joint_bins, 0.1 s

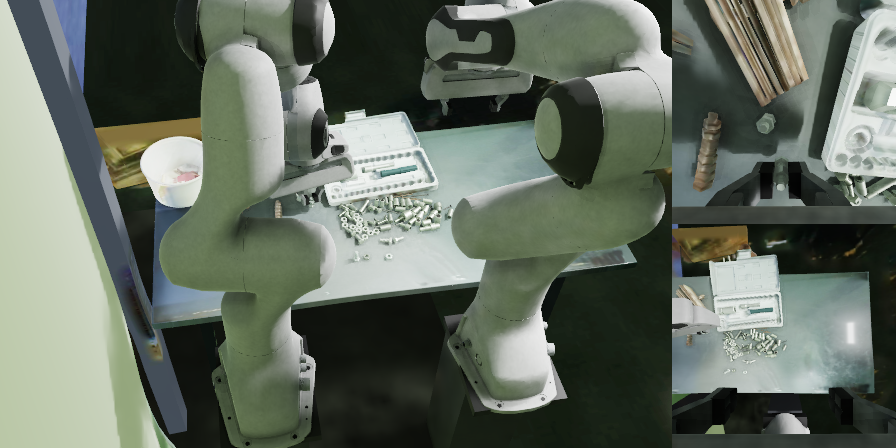R joints 0 -38 -1 -159 0 120 45, 328 -224 304, -2 2 -100, -2 -100 -2, 78. L joints -10 22 -7 -143 -6 155 20, 397 79 34, -20 -3 -98, 22 -98 -1, 11. Camera -663 203 1137, 66 -11 -74, -16 -99 1

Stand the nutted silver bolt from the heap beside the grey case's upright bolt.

128 128 128 128 128 128 128 255 128 129 128 128 128 129 128 24
